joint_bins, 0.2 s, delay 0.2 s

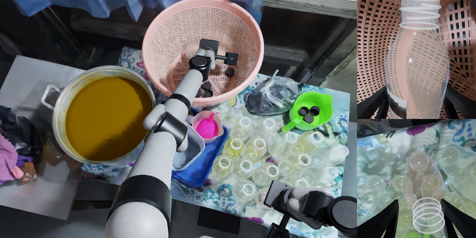R joints -86 69 -119 -141 -44 -1 -54, 168 -114 166, 2 2 -100, 25 97 2, 48. L joints -39 2 -25 -36 -57 8 -33, 664 169 50, 56 -1 -83, -83 2 -56, 61. Camera 122 84 919, 28 16 -95, 21 -97 -10

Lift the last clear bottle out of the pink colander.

128 128 128 128 128 128 128 138 129 127 131 127 125 128 127 155
